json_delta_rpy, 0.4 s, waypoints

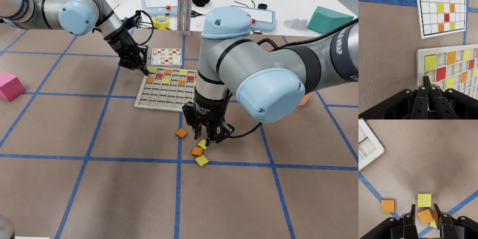R 363 -64 37, 1 0 -100, -63 -78 0, 33. L 670 129 20, -4 -54 -84, -7 -83 55, 0. Camera 14 7 500, 67 -1 -75, 3 -100 3

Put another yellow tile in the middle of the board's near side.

{"right": {"position": {"x": 2.6, "y": -4.0, "z": -21.1}, "rotation": {"roll": 0.0, "pitch": 0.1, "yaw": -0.1}}, "left": {"position": {"x": -1.2, "y": 0.7, "z": -2.2}, "rotation": {"roll": 0.1, "pitch": 0.3, "yaw": 0.0}}}
